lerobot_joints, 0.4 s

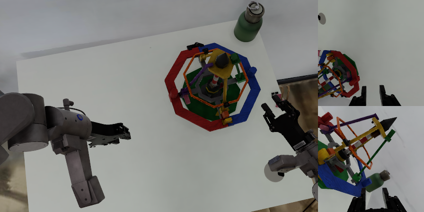R joints 49 88 -116 -110 -3 -13 -62, 368 -324 122, 95 31 -2, 19 -52 83, 33. L joints -119 56 117 -114 -8 -36 -52, 336 85 223, -1 -46 -89, -2 89 -46, 25. Camera 156 33 960, 31 -6 -95, -21 -98 0
{"right_j1.pos": 49.0, "right_j2.pos": 88.5, "right_j3.pos": -116.5, "right_j4.pos": -110.0, "right_j5.pos": -2.7, "right_j6.pos": -13.3, "right_j7.pos": -61.9, "right_grip.pos": 47, "left_j1.pos": -118.7, "left_j2.pos": 55.5, "left_j3.pos": 116.7, "left_j4.pos": -114.1, "left_j5.pos": -7.6, "left_j6.pos": -35.6, "left_j7.pos": -51.9, "left_grip.pos": 36}

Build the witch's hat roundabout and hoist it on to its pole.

{"right_j1.pos": 47.3, "right_j2.pos": 90.7, "right_j3.pos": -118.0, "right_j4.pos": -115.2, "right_j5.pos": 16.6, "right_j6.pos": -25.4, "right_j7.pos": -60.2, "right_grip.pos": 48, "left_j1.pos": -118.7, "left_j2.pos": 55.5, "left_j3.pos": 116.7, "left_j4.pos": -114.1, "left_j5.pos": -7.6, "left_j6.pos": -35.6, "left_j7.pos": -51.9, "left_grip.pos": 37}
